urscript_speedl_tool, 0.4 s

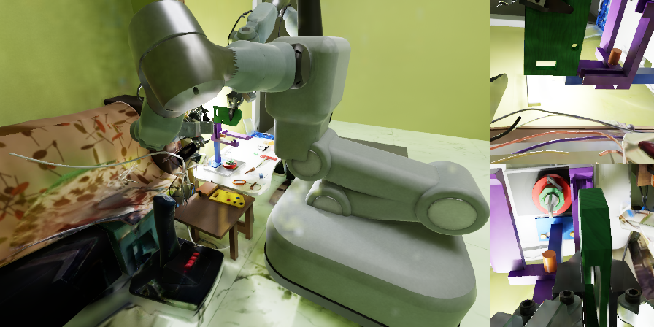R -59 289 968, -23 96 13, -54 -1 -84, 10. L -136 280 854, 36 24 90, 2 96 -27, 101. Camera 567, 0 46 89, 100 1 0

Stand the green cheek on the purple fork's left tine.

speedl(in_tool([0.010, 0.003, 0.021, 0.00, 0.00, 0.00]), a=5) # right
rq_move(255) # right
speedl(in_tool([0.001, 0.000, 0.000, 0.00, 0.01, 0.00]), a=5) # left
rq_move(0) # left
